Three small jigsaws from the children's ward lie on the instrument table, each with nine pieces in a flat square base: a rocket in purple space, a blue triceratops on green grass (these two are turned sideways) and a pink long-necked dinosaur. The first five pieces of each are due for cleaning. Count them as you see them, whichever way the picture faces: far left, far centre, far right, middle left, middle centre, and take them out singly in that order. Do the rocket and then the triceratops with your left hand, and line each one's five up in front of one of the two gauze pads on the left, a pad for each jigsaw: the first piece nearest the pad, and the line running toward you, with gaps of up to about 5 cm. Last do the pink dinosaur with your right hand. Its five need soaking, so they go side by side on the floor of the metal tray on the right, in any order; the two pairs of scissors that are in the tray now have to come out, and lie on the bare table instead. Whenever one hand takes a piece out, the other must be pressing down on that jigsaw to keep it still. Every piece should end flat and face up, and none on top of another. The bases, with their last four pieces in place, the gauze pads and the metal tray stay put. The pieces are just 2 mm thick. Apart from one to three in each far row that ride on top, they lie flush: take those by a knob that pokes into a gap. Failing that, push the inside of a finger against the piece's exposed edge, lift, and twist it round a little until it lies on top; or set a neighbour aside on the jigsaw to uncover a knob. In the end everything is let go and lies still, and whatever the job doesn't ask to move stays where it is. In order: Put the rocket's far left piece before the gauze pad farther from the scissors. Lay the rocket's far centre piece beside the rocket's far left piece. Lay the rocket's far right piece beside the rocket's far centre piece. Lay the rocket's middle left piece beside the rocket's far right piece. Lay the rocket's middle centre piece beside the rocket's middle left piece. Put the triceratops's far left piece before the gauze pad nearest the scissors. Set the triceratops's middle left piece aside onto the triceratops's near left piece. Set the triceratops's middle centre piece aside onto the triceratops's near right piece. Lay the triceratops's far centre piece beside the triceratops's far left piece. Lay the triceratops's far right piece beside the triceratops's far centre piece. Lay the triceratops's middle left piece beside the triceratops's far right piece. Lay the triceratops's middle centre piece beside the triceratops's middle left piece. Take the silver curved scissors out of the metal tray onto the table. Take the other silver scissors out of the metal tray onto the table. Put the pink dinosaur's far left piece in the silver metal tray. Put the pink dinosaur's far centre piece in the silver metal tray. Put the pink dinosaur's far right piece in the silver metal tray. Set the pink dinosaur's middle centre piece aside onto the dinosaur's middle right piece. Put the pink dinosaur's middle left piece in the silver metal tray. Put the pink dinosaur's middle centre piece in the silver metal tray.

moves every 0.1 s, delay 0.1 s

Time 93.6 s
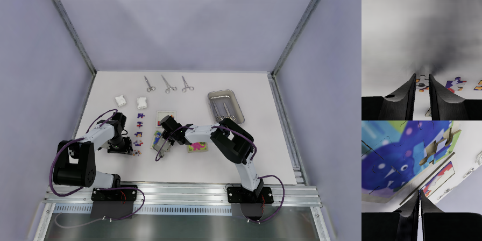C558 R483734381459578548429440537000 L434733346493600498505502600015

R496481505503500504500 L501483510511500499500
R495477505503500504500 L502478512513500499500
R494473505504500505500 L502478511512500499500
R493468505504500506500 L503479509511500499500
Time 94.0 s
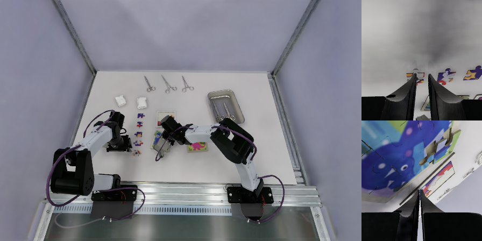C558 R484734381459578548429440537000 L434728349494599510504490599015

R493465506505500507500 L508480511510502498500
R492460507506500508500 L513480513509504497500
R491457508507500508500 L524482517506508497500
R490452510508501510500 L534483521503512496500
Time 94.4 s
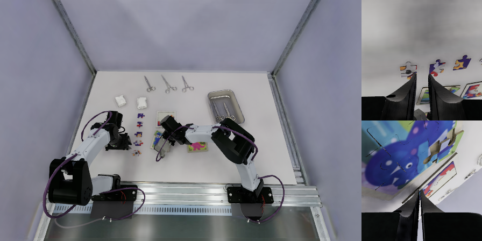C558 R484734380460580546428442538000 L434725351494598516505484599015

R488449506510499511500 L546483530500518496522
R485445502512497512500 L552486534498522496522
R482444490513493512500 L558490535495525497516
R480444481514490511500 L561492533494527497500
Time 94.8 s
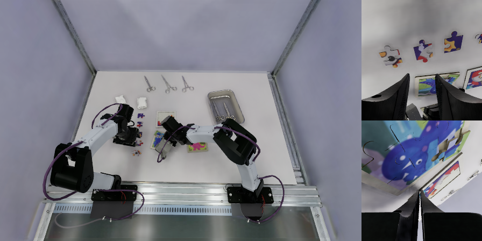C558 R487734377461581543427444539000 L447723359498599515525486596037

R476446465515486510500 L559493532494525497500
R474448455516483510500 L555495529494523497500
R475452452515483510500 L546499524494518497500
R475455455515484511500 L540503520494515498500
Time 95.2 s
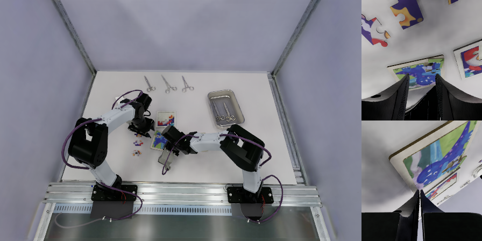C558 R487733362458583538420447529000 L461724370500599511543490590037

R475461466514487511500 L529507512495509498500
R476468474512490510500 L521509506495505499500
R478473489511494510500 L514504501496503498500
R479476500510497510500 L513497502498502497500
